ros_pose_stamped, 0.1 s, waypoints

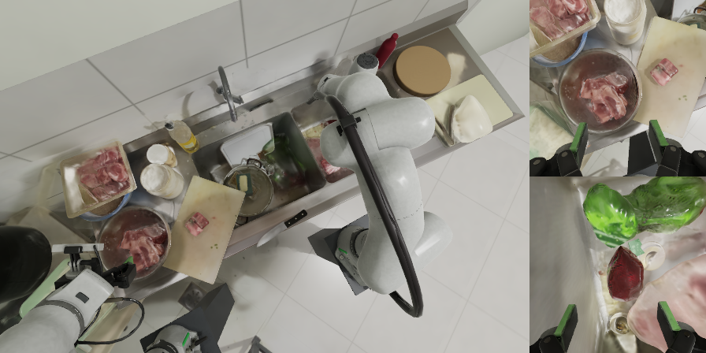R 530 -680 250, -2 -12 -99, -99 15 0, 90. L 315 278 639, 39 -5 -92, -41 -91 -12, 72. Camera 209 -92 1282, 19 -10 -98, -46 -89 0
right_pose: {position: {x: 0.5300, y: -0.6804, z: 0.2504}, orientation: {x: 0.650, y: -0.757, z: 0.040, w: 0.045}}
right_gripper: {position: 0.0902}
left_pose: {position: {x: 0.3151, y: 0.2775, z: 0.6389}, orientation: {x: -0.956, y: 0.216, z: -0.198, w: 0.017}}
left_gripper: {position: 0.0721}

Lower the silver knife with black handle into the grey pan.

right_pose: {position: {x: 0.5025, y: -0.6710, z: 0.3373}, orientation: {x: 0.648, y: -0.760, z: 0.025, w: 0.044}}
right_gripper: {position: 0.0908}
left_pose: {position: {x: 0.2907, y: 0.1925, z: 0.6036}, orientation: {x: -0.934, y: 0.321, z: -0.157, w: 0.018}}
left_gripper: {position: 0.0665}
